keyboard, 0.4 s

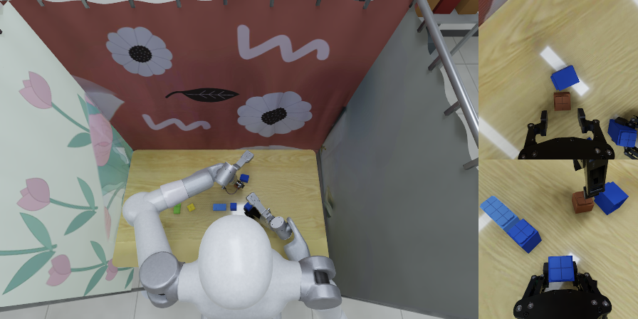R 39 1268 307, -50 70 51, 71 0 70, 31. L -21 1214 423, 16 96 21, 81 0 -59, 46. Camera 1288, -1 91 41, 100 1 0

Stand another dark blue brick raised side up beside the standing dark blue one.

R> x14 L> d1 f14 w1
